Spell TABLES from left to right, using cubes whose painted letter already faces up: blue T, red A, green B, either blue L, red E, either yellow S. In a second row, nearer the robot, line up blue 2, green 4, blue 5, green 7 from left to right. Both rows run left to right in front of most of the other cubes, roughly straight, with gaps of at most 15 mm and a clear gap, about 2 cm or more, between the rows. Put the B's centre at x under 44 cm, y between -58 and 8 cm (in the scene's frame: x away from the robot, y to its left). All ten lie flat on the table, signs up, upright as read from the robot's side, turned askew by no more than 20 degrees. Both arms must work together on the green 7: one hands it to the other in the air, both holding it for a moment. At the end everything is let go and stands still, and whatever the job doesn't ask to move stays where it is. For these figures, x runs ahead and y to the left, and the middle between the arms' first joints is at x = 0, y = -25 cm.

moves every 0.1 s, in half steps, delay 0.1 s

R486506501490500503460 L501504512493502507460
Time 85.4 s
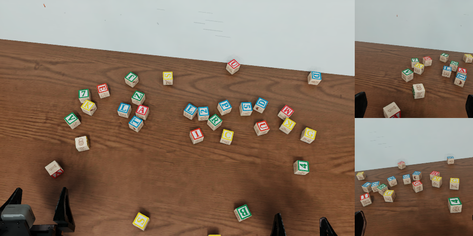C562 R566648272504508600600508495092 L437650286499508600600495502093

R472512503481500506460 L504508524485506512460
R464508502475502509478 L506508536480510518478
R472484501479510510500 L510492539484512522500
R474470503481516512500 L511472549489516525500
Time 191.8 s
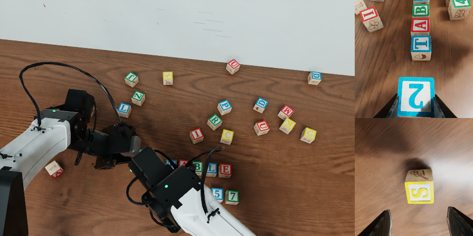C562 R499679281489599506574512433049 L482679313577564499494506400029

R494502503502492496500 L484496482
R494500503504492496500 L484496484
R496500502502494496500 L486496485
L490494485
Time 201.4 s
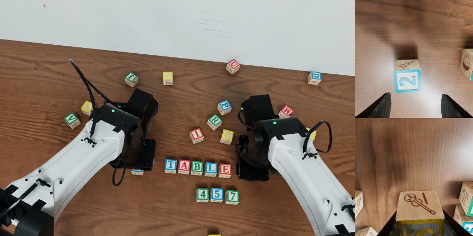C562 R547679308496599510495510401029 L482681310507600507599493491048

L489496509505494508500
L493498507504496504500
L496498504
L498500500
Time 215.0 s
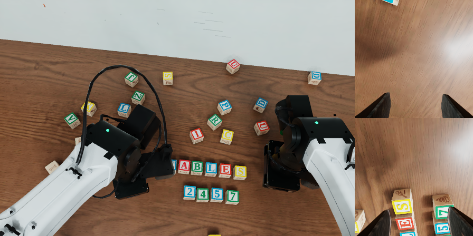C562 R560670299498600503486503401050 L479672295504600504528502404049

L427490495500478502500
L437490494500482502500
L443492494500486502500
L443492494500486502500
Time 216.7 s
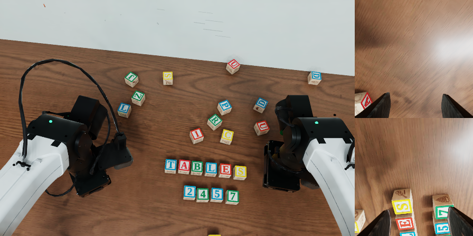C562 R560670299498600503486503401050 L458671296502600500548499413049

L485494495
L490498497
L494502497
hold
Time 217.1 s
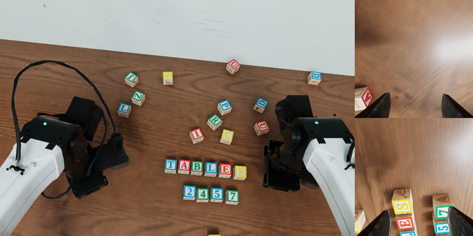C562 R560670299498600503486503401050 L457670295501600501549500413049

hold
hold
hold
hold
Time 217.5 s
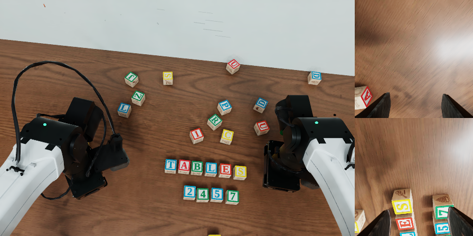C562 R560670299498600503486503401050 L456670295501600501549501413049

hold
hold
hold
hold
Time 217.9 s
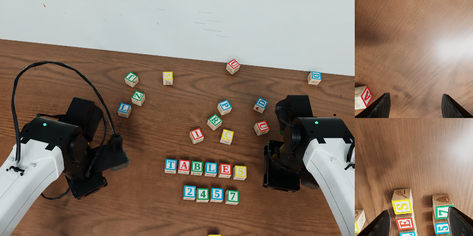C562 R560670299498600503486503401050 L456670295501600501549501413049

hold
hold
hold
hold
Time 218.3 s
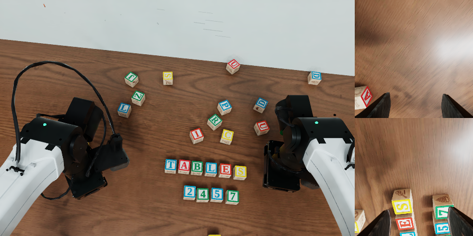C562 R560670299498600503486503401050 L456670295501600501549501413049

done
